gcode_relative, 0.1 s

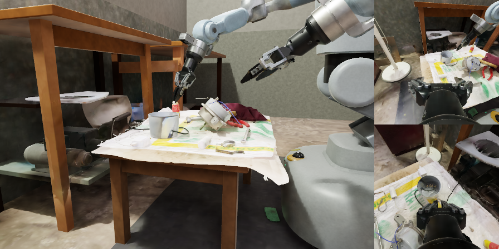R 586 66 123, 30 37 -88, 83 -55 6, 13. L 291 324 204, 77 -23 -59, -27 -96 3, 104. Camera 237 983 230, 31 -93 -20, -95 -31 -1

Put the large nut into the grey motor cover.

T1 G91 G1 X2.2 Y18.4 Z-6.9 A1.1 B0.0 C-3.8 S0.0
